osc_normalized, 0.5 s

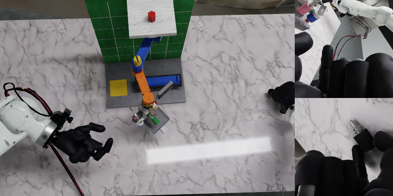R 486 -530 14, 0 -17 -99, -100 -9 1, 27, tips -16 -138 197, -5 -168 190, -30 -137 94, -13 -136 82, 2 -128 80. L 325 91 241, 54 -77 -33, -82 -57 -1, 25, tips -32 151 185, -21 173 181, -29 139 86, -18 136 76, 1 130 70. Camera 165 -24 1124, 29 0 -96, -2 -100 0

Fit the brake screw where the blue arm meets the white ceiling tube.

[-0.002, -0.001, -0.015, 0.014, 0.000, 0.004, 1.00, 0.032, -0.035, -0.018, 0.025, 0.054, -0.037, 0.000, 0.000, 0.000, 0.000, 0.000, 0.000, 0.000, 0.000, 0.000, 0.000, 0.000, 0.000, 0.000, 0.000, 0.000, 0.41, 0.000, 0.000, 0.000, 0.000, 0.000, 0.000, 0.000, 0.000, 0.000, 0.000, 0.000, 0.000, 0.000, 0.000, 0.000]
